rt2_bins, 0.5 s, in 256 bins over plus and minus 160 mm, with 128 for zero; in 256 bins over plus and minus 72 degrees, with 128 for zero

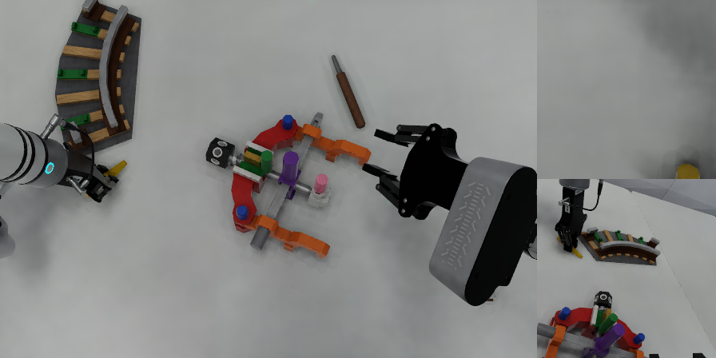R 348 -102 229, 58 54 -61, 81 -30 50, 29. L 406 234 17, 24 -22 -95, 71 71 1, 15. Camera 110 14 790, 35 0 -93, 0 -100 0

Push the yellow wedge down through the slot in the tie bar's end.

0 128 128 128 128 128 128 141 128 117 151 121 132 139 255
